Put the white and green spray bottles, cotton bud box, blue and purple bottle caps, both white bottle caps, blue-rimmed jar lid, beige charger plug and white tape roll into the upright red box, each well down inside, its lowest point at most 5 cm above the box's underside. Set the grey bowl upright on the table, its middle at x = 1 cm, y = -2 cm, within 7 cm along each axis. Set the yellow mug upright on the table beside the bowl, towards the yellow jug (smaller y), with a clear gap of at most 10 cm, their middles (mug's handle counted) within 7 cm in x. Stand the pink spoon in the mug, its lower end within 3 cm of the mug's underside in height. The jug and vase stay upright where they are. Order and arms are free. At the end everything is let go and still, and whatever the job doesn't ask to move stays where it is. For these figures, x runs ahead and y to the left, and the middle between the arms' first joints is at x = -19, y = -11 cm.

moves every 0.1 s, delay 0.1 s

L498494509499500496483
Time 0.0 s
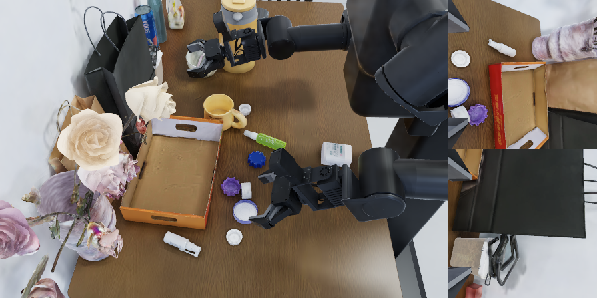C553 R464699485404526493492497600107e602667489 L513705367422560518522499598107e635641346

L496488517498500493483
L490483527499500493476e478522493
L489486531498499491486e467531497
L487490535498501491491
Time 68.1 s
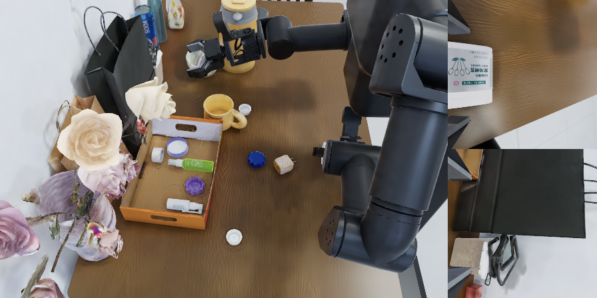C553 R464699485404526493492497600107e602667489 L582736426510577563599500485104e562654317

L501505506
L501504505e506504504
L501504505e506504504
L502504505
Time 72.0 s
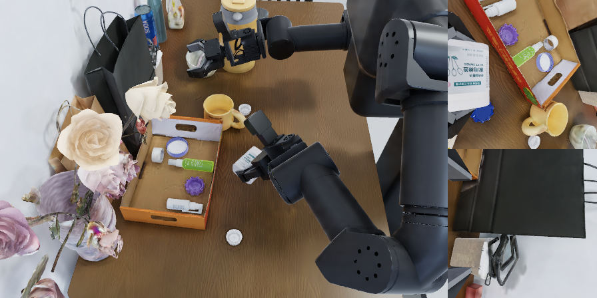C553 R464699485404526493492497600107e602667489 L510714400451577541564500577081e564640303

L465498501500487500490
L464498501500488500490
L462497502501489501490
L461498501500490501490
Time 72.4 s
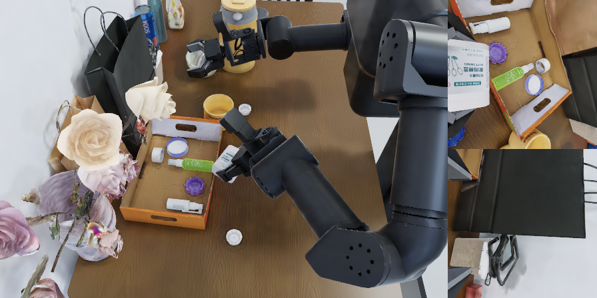C553 R464699485404526493492497600107e602667489 L496714400444577532550500587081e561646309

L463499502500490500490
L462498503500491500490
L462499503500492501490
L461499502500492501490e490513522
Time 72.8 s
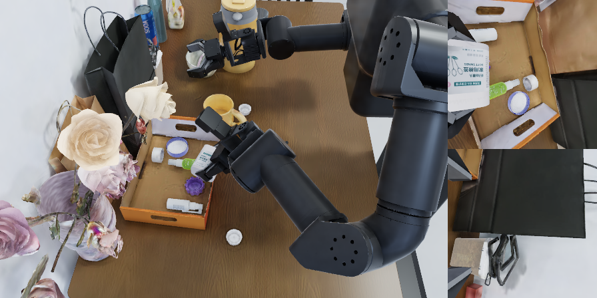C553 R464699485404526493492497600107e602667489 L484714400441577526540500592081e557651316

L463500502501492500490e490513524
L463499503501491500490
L463500502500492500490
L463499503500492500490
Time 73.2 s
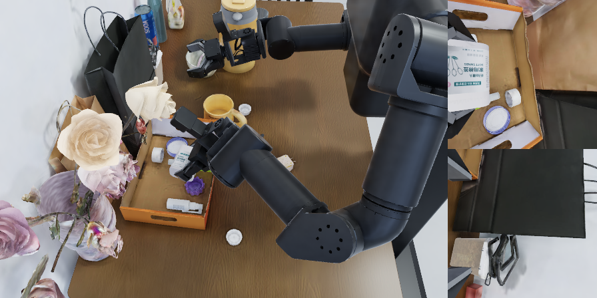C553 R464699485404526493492497600107e602667489 L467715401439577518528500596081e551655326

L462500502500492501490
L463503504501492501490
L464506503501492500490
L469513503500494500490
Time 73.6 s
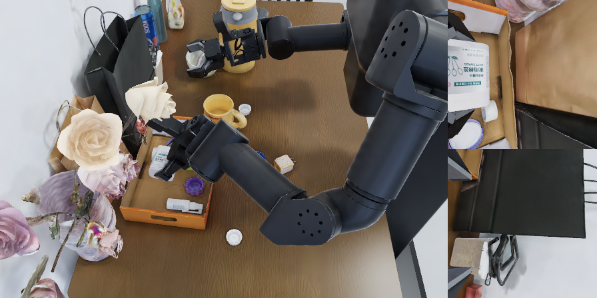C553 R464699485404526493492497600107e602667489 L453717401437577511517500599081e544657335

L472519503500495500490
L483525503
L491524503
L496522501e501504513
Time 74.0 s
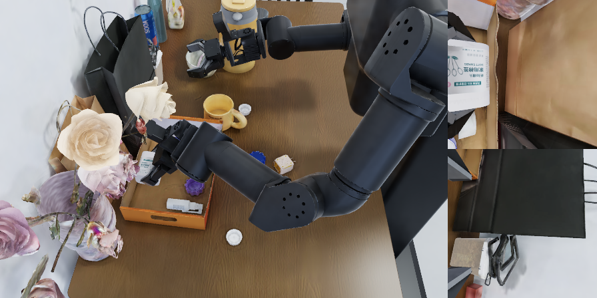C553 R464699485404526493492497600107e602667489 L445724401436576509513500599081e540657342

L498512501e502503509
L500510501
L499512500
L500512500
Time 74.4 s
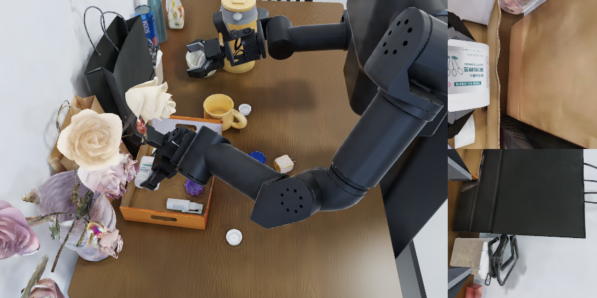C553 R464699485404526493492497600107e602667489 L444730401436577509513500599081e540658345

L500509501
L499507501
L499507501
L500507502
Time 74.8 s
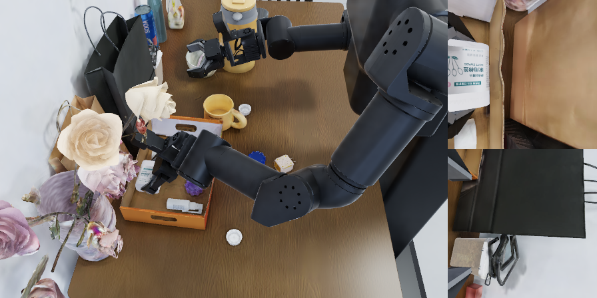C553 R464699485404526493492497600107e602667489 L444734401436577508513500599081e540658347

L500507502
L500505501
L500502501500499500514
L499500501500499500512
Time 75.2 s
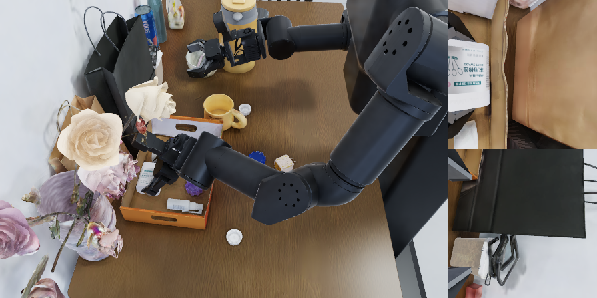C553 R464699485404526493492497600107e602667489 L444736401436577508513500599081e539659348

L500500501500500500510e497498498
Le497498497
L500500498
hold
